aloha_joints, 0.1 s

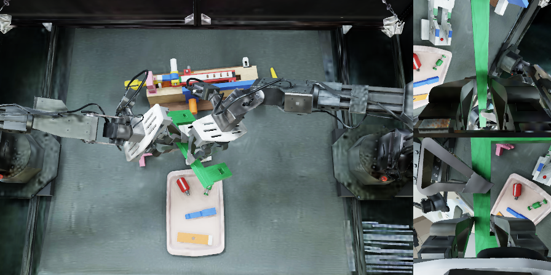R joints -12 1 16 46 48 27, -27 -1 215, -42 57 -71, 30 -65 -70, 23. L joints 1 -10 36 15 14 -130, 12 27 201, 7 -76 -64, 43 -56 71, 12. Camera -180 -17 993, 25 -1 -97, 1 -100 1
[0.014, -0.168, 0.631, 0.254, 0.246, -2.264, 0.19, -0.214, 0.019, 0.285, 0.797, 0.834, 0.465, 0.37]

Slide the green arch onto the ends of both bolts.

[0.014, -0.168, 0.631, 0.257, 0.248, -2.269, 0.00, -0.217, 0.006, 0.275, 0.799, 0.827, 0.466, 0.00]
